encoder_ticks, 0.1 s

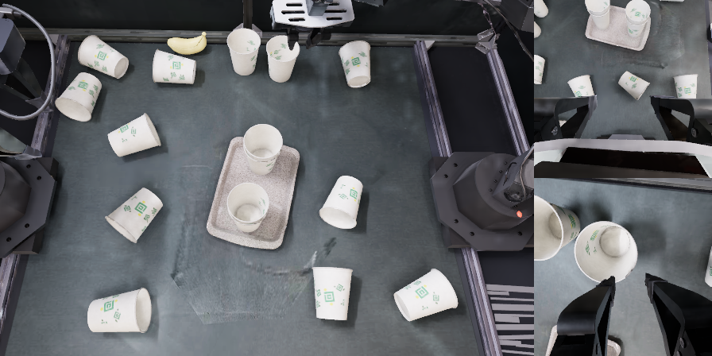R joints -38 17 3 -6 56 47, 314 -107 115, 23 13 -96, 15 -98 -10, 29. L joints 6 -50 35 -1 76 7, 14 272 279, 0 -48 -88, -100 -2 1, 63. Camera -244 0 711, 40 -5 -92, -2 -100 5
1610,2242,2084,1979,2687,2587,29,2118,1483,2447,2038,2915,2125,63

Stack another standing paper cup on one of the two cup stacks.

1600,2251,2070,1972,2683,2597,30,2118,1483,2447,2038,2915,2125,63
